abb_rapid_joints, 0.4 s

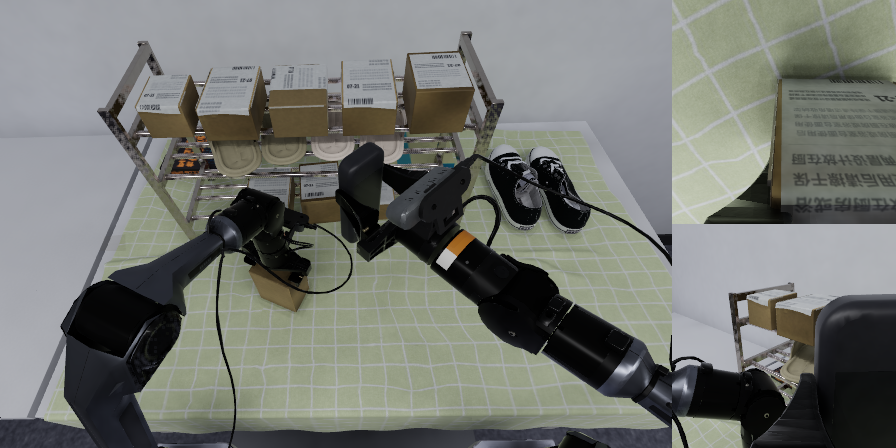R joints 43 70 -56 1 -11 0, 300 -16 406, 73 69 0, 69 -73 -1, 62. L joints -26 111 -82 1 65 -1, 347 145 74, -1 1 -100, -41 -91 0, 77. Camera -5 7 749, 58 3 -82, 0 -100 -3
T_ROB_R: MoveAbsJ [43.4,69.7,-55.9,0.7,-10.7,0.2], vmax, fine, tool0;
T_ROB_R: g_MoveTo 62.0;
T_ROB_L: MoveAbsJ [-25.8,111.3,-82.5,0.5,64.9,-0.9], vmax, fine, tool0;
T_ROB_L: g_MoveTo 76.8;

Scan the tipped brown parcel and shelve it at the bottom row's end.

T_ROB_R: g_MoveTo 21.0;
T_ROB_L: MoveAbsJ [-25.9,106.7,-79.6,0.5,62.1,-0.8], vmax, fine, tool0;
T_ROB_L: g_MoveTo 59.4;
